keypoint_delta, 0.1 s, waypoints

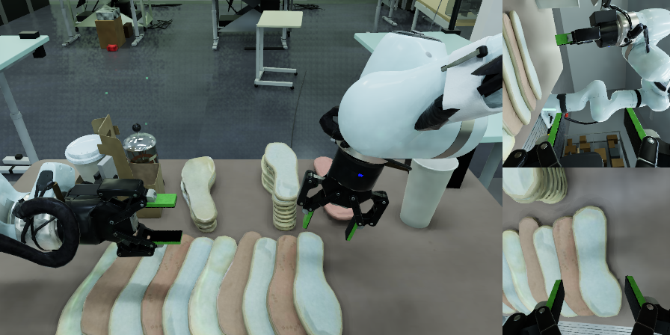R 135 459 480, -23 97 -1, 96 23 -16, 76. L -116 378 415, 100 0 0, 0 -100 -4, 73. Camera 562, 0 56 83, 100 0 0

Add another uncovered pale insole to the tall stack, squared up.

R497511499504501501495499503 L500501500499493500501502500
